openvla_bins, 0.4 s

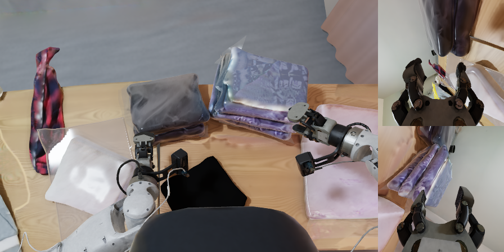R 287 -19 832, -69 -35 64, -39 -56 -73, 77. L -128 58 910, -5 -63 78, 4 78 63, 77. Camera 1051, 0 -30 -95

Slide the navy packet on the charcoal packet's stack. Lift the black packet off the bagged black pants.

160 122 141 127 129 135 164 152 112 135 125 125 119 165
